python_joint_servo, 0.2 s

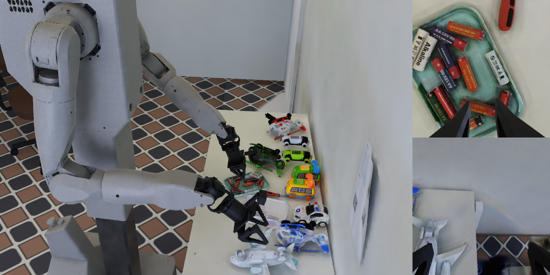R joints 6 -9 1 98 -1 -39 0, 599 -274 281, 80 -5 -59, 3 -99 13, 90. L joints 6 35 -40 -81 70 35 -35, 487 244 73, 35 0 -94, 5 -100 2, 24. Torso joints -38. Base. Camera 592 -1278 1303, -14 81 -56, 99 17 0
right.servo_j([0.103, -0.151, 0.018, 1.717, -0.010, -0.684, -0.001])
right.gripper.move(0.090)
left.servo_j([0.102, 0.603, -0.705, -1.409, 1.227, 0.613, -0.609])
left.gripper.move(0.024)
torso.move(-0.038)
base.move(0.000, 0.000, 0.000)

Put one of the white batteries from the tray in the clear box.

right.gripper.move(0.089)
left.servo_j([0.090, 0.537, -0.648, -1.388, 1.283, 0.576, -0.717])
left.gripper.move(0.025)
